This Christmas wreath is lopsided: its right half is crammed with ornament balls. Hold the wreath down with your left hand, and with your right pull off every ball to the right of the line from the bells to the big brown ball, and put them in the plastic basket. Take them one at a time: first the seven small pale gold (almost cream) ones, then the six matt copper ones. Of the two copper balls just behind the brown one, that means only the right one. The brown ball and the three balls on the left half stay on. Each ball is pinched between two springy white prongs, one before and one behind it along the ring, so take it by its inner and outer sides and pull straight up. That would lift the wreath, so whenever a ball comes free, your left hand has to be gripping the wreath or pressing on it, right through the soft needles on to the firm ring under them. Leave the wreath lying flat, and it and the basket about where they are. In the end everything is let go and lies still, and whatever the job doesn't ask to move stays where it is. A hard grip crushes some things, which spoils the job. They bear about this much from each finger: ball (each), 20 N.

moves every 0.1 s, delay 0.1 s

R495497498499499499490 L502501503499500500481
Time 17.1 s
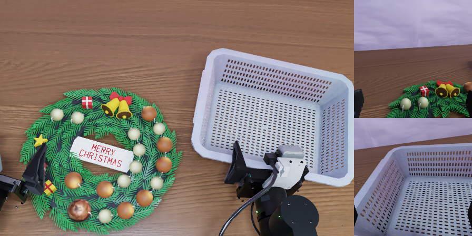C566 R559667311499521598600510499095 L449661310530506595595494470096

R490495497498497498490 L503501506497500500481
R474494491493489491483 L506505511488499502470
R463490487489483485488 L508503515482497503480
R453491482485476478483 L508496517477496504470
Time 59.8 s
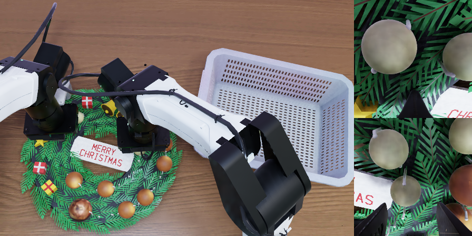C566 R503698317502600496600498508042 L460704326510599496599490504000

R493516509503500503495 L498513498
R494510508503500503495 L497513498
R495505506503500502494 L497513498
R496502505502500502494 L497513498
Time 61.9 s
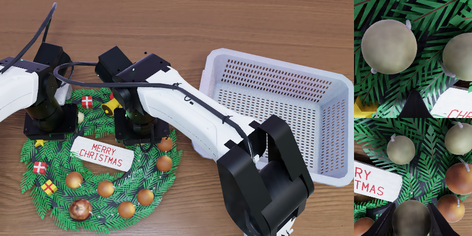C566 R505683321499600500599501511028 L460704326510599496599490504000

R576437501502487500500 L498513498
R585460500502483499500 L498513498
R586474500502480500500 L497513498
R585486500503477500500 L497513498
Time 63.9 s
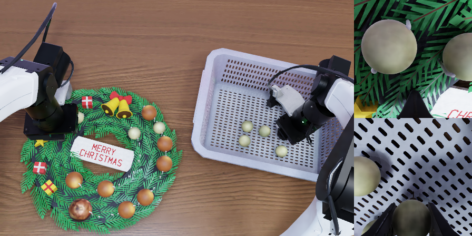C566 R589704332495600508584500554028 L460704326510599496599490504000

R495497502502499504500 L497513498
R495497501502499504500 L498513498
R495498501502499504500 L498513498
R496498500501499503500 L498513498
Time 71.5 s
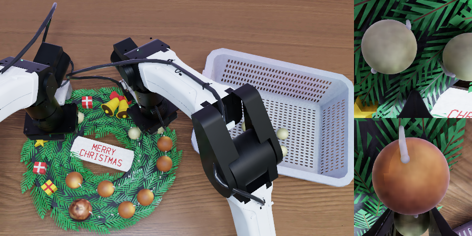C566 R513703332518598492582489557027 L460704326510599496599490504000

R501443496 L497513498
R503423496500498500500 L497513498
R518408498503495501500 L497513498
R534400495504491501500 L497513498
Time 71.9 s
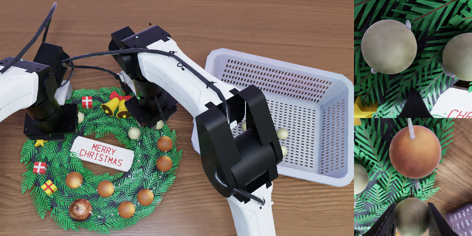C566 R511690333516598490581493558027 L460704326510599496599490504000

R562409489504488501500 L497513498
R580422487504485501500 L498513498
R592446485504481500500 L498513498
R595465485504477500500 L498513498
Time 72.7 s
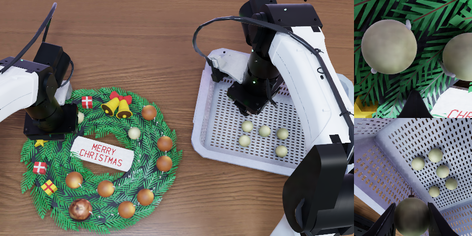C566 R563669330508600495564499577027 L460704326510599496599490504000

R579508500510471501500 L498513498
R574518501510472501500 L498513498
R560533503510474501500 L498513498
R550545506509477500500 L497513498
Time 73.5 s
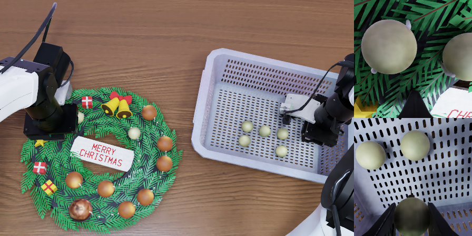C566 R597696327500600501537499593027 L460704326510599496599490504000

R506517512507497496500 L497513498
R505509509506499497500 L498513498
R505500508505499497500 L498513498
R503496505504500498500 L498513498
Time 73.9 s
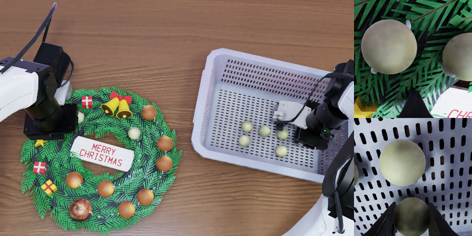C566 R598704330501600505533495594027 L460704326510599496599490504000

R502494501 L497513498
R501494499 L497513498
R501494497 L497513498
R501494497 L497513498
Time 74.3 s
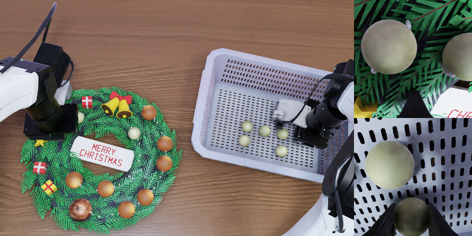C566 R599705331501600508533492594027 L460704326510599496599490504000

R501494498 L497513498
R501493499 L498513498
R501492500 L498513498
R501493500 L498513498
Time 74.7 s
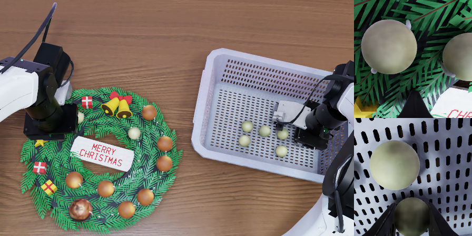C566 R598705330501600507533493594027 L460704326510599496599490504000

R501493501 L497513498
R501496500 L497513498
L497513498
L497513498
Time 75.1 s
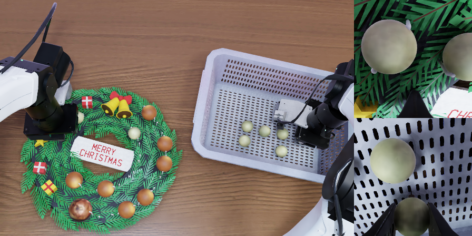C566 R599703331502600509533491594027 L460704326510599496599490504000

L497513498
L498513498
L498513498
R501499500499500499514 L498513498
R501498500500500499510 L497513498
R500492500500500499505 L497513498
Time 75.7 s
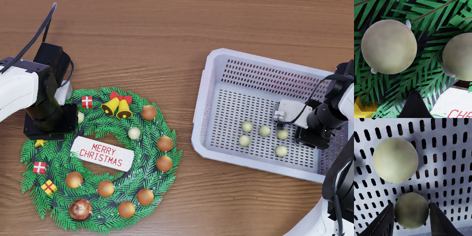C566 R599703330502600508533492594034 L460704326510599496599490504000

R499486500 L497513498
R495468499 L497513498
R490451499 L497513498
R475434500501503500500 L498513498
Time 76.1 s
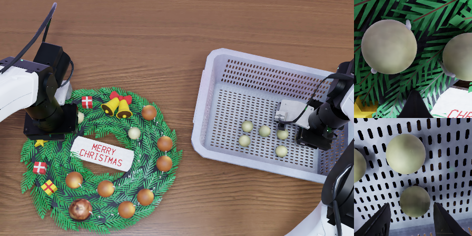C566 R598699328502600507533493594037 L460704326510599496599490504000

R459426499500506501500 L498513498
R435436497497511502506 L498513498
R421449493495516504506 L497513498
R413468491493522505505 L497513498
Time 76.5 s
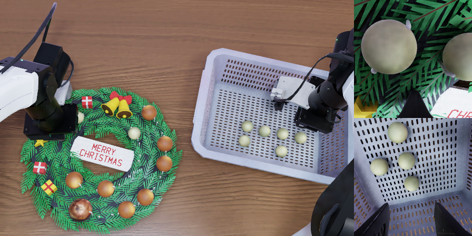C566 R585676331504599511536488593040 L460704326510599496599490504000

R411479492493527505500 L497513498
R412487495494531504500 L497513498
R412492499495534503500 L497513498
R412497503495535502500 L498513498
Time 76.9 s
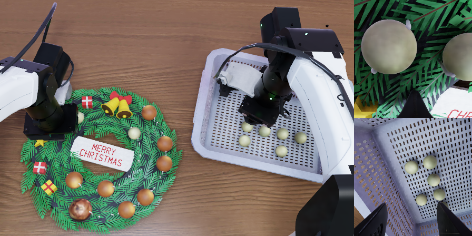C566 R555668328502600505551495586043 L460704326510599496599490504000

R412504506495535502500 L498513498
R412515506495532502500 L498513498
R412520505495530502500 L497513498
R418533505496525502500 L497513498
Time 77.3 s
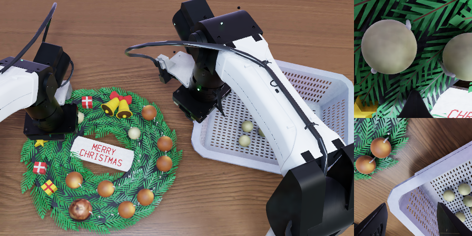C566 R526669328501600501571498571043 L460704326510599496599490504000

R423544506497521502500 L497513498
R442552506498515502500 L497513498
R456553509500511502500 L498513498
R471541510502507503500 L497513498
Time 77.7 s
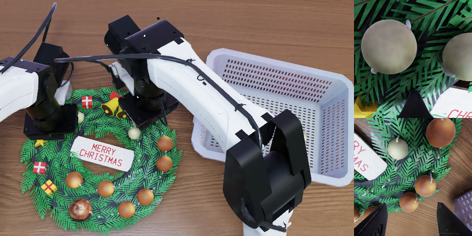C566 R503682327503600497582500558043 L460704326510599496599490504000

R480534508502505503500 L497513498
R486524506501503502500 L497513498
R488519504 L498513498
R489516502 L498513498
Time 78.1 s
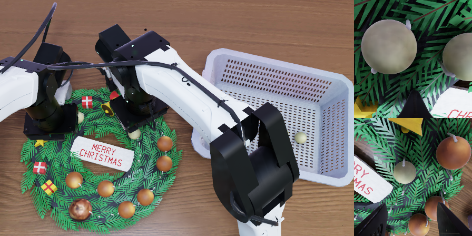C566 R501687329501600499584500554043 L460704326510599496599490504000

R491515500 L497513498
R492515499 L497513498
R492515499 L497513498
R494513498 L498513498
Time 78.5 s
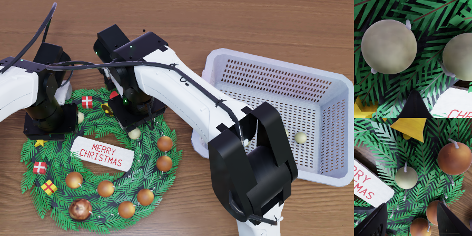C566 R500689329501600499584500554043 L460704326510599496599490504000

R496508499 L498513498
R498502500 L497513498
L497513498
L497513498
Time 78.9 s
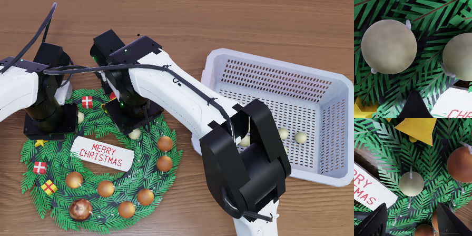C566 R499691329500600498584501554043 L460704326510599496599490504000

L498513498
L498513498
R500505500 L497513498
R499512500 L497513498
R499523499 L497513498
R499532499 L498513498
R499532499 L497513498
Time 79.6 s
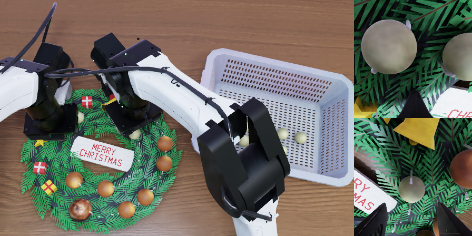C566 R499696328501600498584501554043 L460704326510599496599490504000

R498527502 L497513498
R497517503502500501495 L497513498
R497509504502500501495 L498513498
R498505503502500501494 L498513498
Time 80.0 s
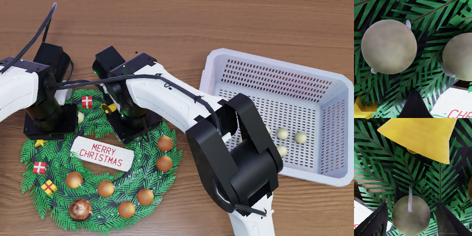C566 R499703328501600497584500554040 L460704326510599496599490504000

R499503501501500500494 L497513498
R500503500500500500494 L497513498
R500502499500500500494 L497513498
R501502499500499500494 L498513498
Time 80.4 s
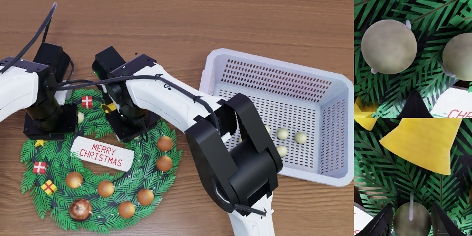C566 R498704329500600499584501554033 L460704326510599496599490504000

R501502499500499500494 L498513498
R501501499500499500494 L497513498
R500500499500500500494 L497513498
R500500499500500500495 L497513498
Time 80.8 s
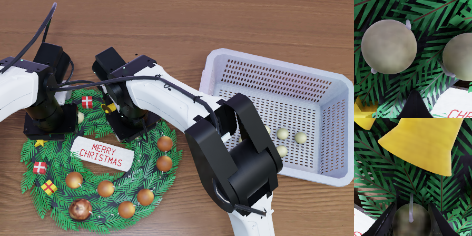C566 R498704329500600499584501554028 L460704326510599496599490504000

R500500499500500500495 L498513498
R500496498500500500507 L497513498
R501491496 L497513498
R501478496 L497513498
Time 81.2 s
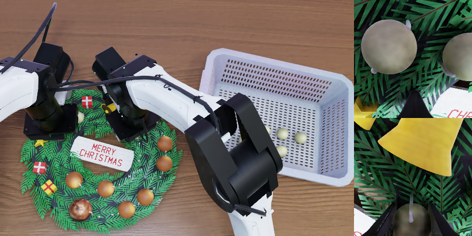C566 R498704329500600499584501554027 L460704326510599496599490504000

R502466496 L498513498
R507445498500499500500 L498513498
R511425500501498501500 L497513498
R528410506505495503500 L497513498
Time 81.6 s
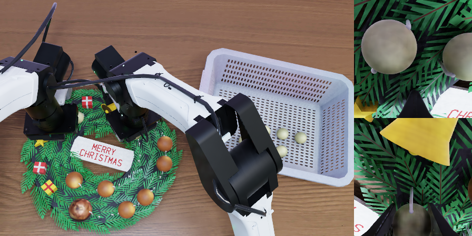C566 R499698328502600497584500554027 L460704326510599496599490504000

R543407510508492505500 L497513498
R565424515510488506500 L498513498
R577440520511485506500 L498513498
R581460520513481507500 L497513498
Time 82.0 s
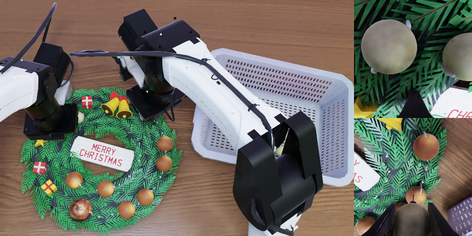C566 R515675334494600506580501560027 L460704326510599496599490504000

R581475519513477508500 L497513498
R577487520515474509500 L497513498
R574492526518473510500 L498513498
R569502528520473510500 L497513498
